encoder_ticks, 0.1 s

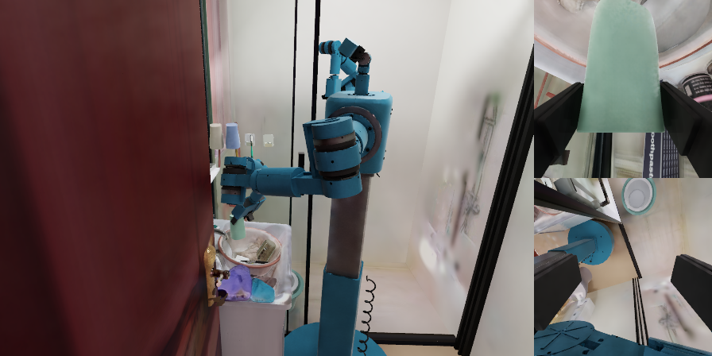R joints -124 -23 -5 115 -45 118 62, 184 -486 559, 0 5 -100, -3 -100 -5, 72. L joints 13 107 25 -65 134 -58 -88, 501 -55 104, 57 -17 -80, 30 95 1, 57. Camera -120 1132 795, 35 -87 -34, -93 -37 0
637,1791,1995,3360,1539,3395,2751,72,2199,3266,2337,1310,3570,1386,1049,57

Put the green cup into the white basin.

637,1791,1995,3360,1539,3395,2751,72,2261,3270,2366,1307,3664,1383,974,42
